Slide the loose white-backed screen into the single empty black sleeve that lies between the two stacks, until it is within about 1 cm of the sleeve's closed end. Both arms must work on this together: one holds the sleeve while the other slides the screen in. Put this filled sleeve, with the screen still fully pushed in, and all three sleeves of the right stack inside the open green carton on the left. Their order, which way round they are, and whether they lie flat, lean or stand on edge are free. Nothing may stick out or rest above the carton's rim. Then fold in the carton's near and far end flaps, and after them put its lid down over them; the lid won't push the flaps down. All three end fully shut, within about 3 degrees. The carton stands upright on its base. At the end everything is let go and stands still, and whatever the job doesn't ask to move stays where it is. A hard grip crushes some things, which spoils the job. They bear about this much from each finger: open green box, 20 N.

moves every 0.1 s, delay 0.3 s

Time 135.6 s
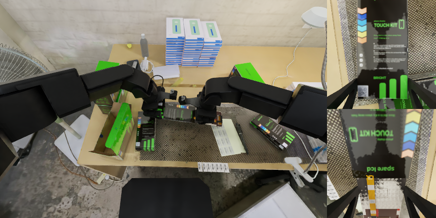C560 R540636322499600501517499599071e607563287 L500636329541591494483501401077e421561298

R502500499
R502500499
R502500499
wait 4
R501500499499500500520
R502500499499500501520
R510501498500500504517
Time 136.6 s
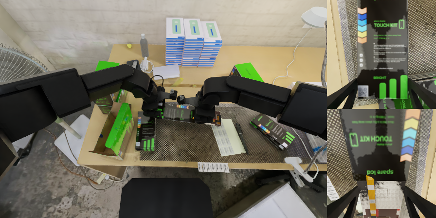C560 R540636322499600501517499599071e606562288 L500636329541591494483501401078e421561298

R518503497501501506500
R534505495502502507500
R538508491501501510500
R527506490500501506500
R527505494501502506500
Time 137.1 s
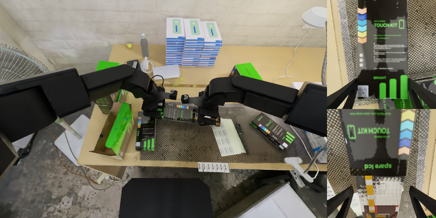C560 R543637323491600502517499599089e610560286 L500636329541591494483501401078e421561298

R523504494502500510500
R532507492501501507500
R528506494500502502500
R520505497499502502500
R514504497500501504500
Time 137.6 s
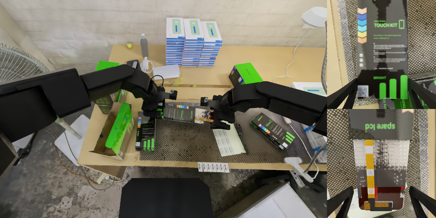C560 R554639320474596505516499599089e621557277 L500636329541591494483501401078e421561298

R518505497500501503500
R520506495500501502500
R518505498500502501500
R513504496499502502500
R512504497
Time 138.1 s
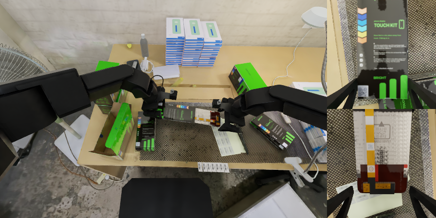C560 R562640319467594506517499599089e625554273 L500636329541591494483501401078e421561298

R514504497500501501500
R514503497
R512503496
R508503497
R505502498
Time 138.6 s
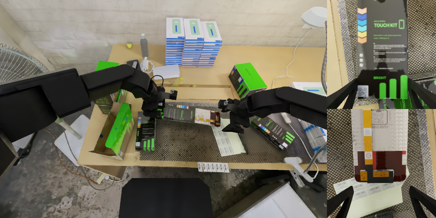C560 R566641318462592507518499598089e627553271 L500636329541591494483501401078e421561298

R505502498
R504501499
R503500500
hold
hold
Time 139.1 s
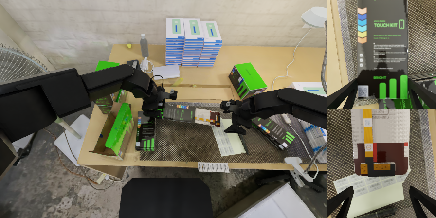C560 R568642318463593507518500598089e628553270 L500636329541591494483501401078e421561298

hold
hold
R496502500500499501461
R492505501500499501461
R488506501500499500474
R484505500500499500495
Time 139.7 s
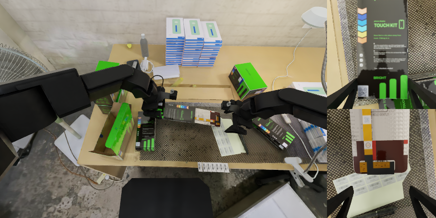C560 R568642318463593507518500598083e628553270 L500636329541591494483501401078e421561298

R480503500
R480501500
R478499500
R476497501
R474496501499498503500
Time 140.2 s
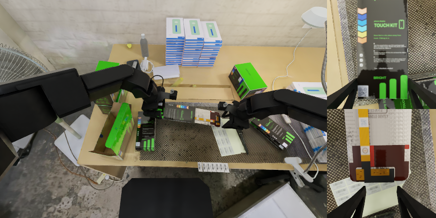C560 R566644319464593508518499598049e626555271 L500636329541591494483501401078e421561298

R473495502500498503500
R470494503
R466493504500499503500
R462491504500498504500
R462490504501497504500
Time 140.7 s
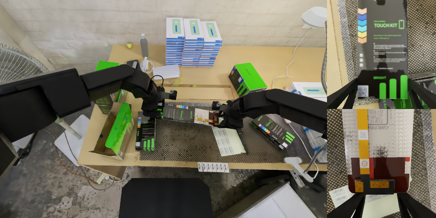C560 R561645319466594507519499598049e623557273 L499637329540591494484501401078e421561298

R467491504501498503500
R470492504501498503500
R471491504501498503500
R472491504
R474491504501498502500
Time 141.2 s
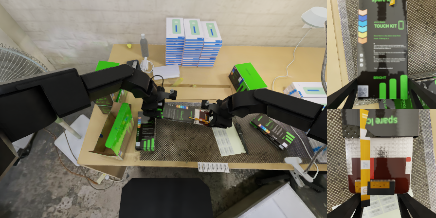C560 R551645320465594506519500598049e619561276 L500637329540591494484501401078e421561298

R474490505501498502500
R475490505501498503500
R477489506501498503500e491505505
R480490506
R481491507501500503500
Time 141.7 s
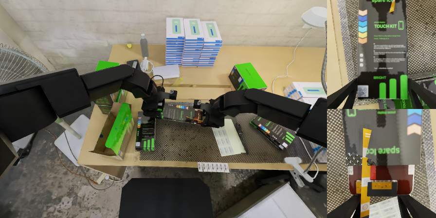C560 R544645321465594506518500598049e615564278 L500637329541591494484501401078e421561298

R483494502
R484494502
R484494502
R487494502
R489494502
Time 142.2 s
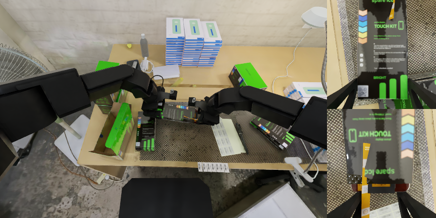C560 R539644323465593507518500598050e613565279 L500637329541591494483501401078e421561298

R492494502
R492494502
R491494502
R493496501
R495497500
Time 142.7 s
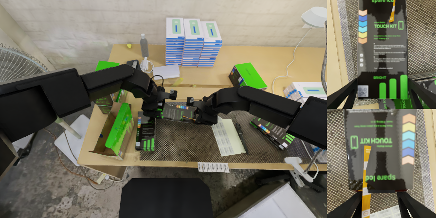C560 R537643323464593507518500598050e612566280 L500637329541591494483501401078e421561298

R498497501
R499498501
R499498501
R499498501
R499498502
R499498502
R500498502
R501498501
hold
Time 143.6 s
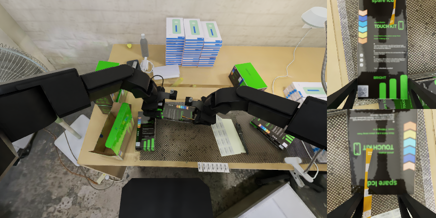C560 R535643322463593506517501598050e611566280 L500637329541591494483501401078e421561298

hold
R511500495
R520502490
R525503487
R526505486
R518506484
R510506485
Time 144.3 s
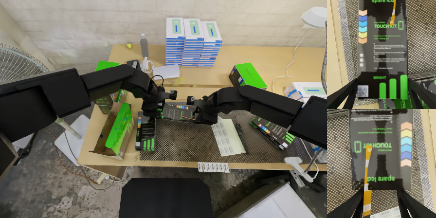C560 R538642323462592507518500598050e613565279 L500637329541591494483501401078e421561298

R508506486
R509506487
R512507486
R512507487
R511506487
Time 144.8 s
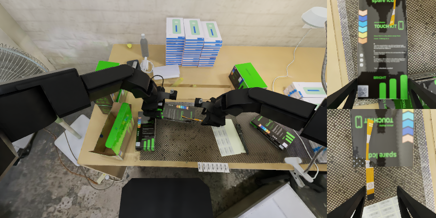C560 R544642321462592508518499598050e617563276 L500637329541591494483501401078e421561298

R509505487
R509506487
R506505489
R504505489
R503505490
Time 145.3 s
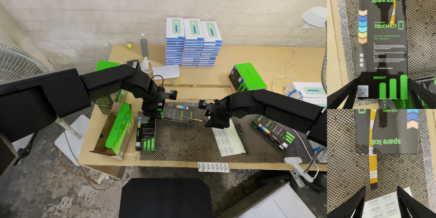C560 R547643319462592508518499598050e619562274 L500637329541591494483501401078e421561298

R504505490
R504505491
R504505491
R503503493
R501501497
hold
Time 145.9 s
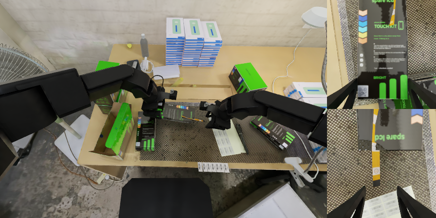C560 R548643317462592507518500598050e620562274 L500637329541591494483501401078e421561298

hold
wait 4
R500499500500500500460
R500499500500500500460
R498499501500500500465
R496499501500500500485
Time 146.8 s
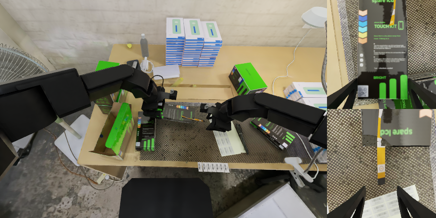C560 R549644316463593507518500598043e620562273 L500637329541591494483501401078e421561298

R492499502
R490498503
R485498503
R483497504
R483497504
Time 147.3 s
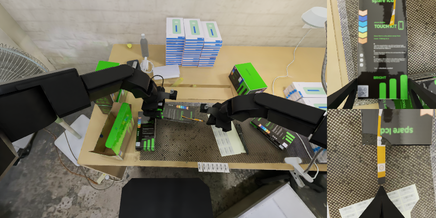C560 R549644316464593506518500598000e620562273 L500637329541591494483501401078e421561298

R483496505
R481496505
R481496506
R483496506
R486496506
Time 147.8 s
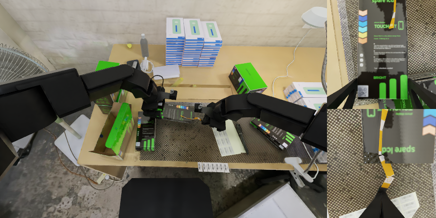C560 R543645317464593506517500599000e617565275 L500637329541591494483501401078e421561298

R489496505
R489496505
R489496505
R488496505
R490496505
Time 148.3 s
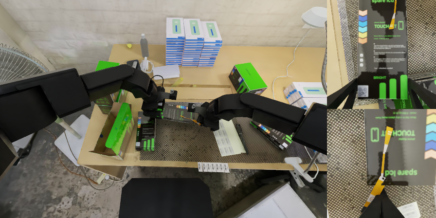C560 R538645317463593506517500599000e614567276 L500637329541591494483501401078e421561298

R494497505
R496497505
R497497505
R498497505
R497497505
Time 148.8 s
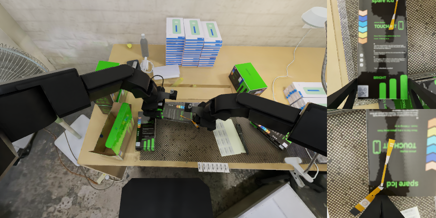C560 R535645317463593506517500599000e612568277 L500637329541591494483501401078e421561298

R499497506
R500496506
R500497503
hold
hold
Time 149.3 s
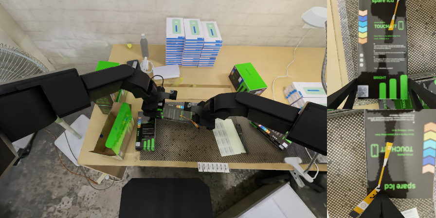C560 R534644318463593506517500599000e612568278 L500637329541591494483501401078e421561298

hold
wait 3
R509500499
R519501497
R517501498
R522502496
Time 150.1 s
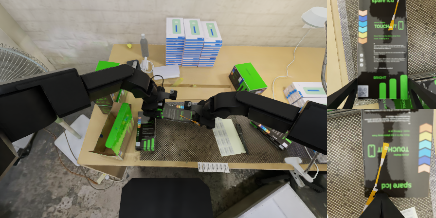C560 R534644318462592506517500598000e612567278 L500637329541591494483501401078e421561298

R518502494
R520503493
R515503494
R510502493
R508502492
